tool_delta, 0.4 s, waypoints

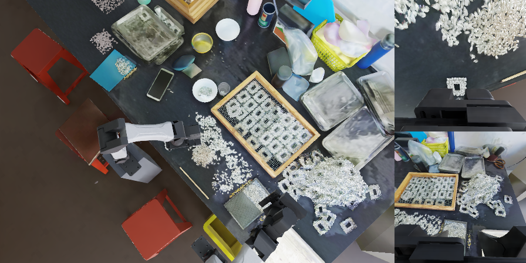R 306 1106 -43, 53 67 52, 70 -1 -71, 74. L -137 1283 221, -7 100 -1, 18 0 -98, 1. Camera 1320, 0 98 22, 100 0 0

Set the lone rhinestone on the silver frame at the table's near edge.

R500500500500500500500 L500493492500506499499
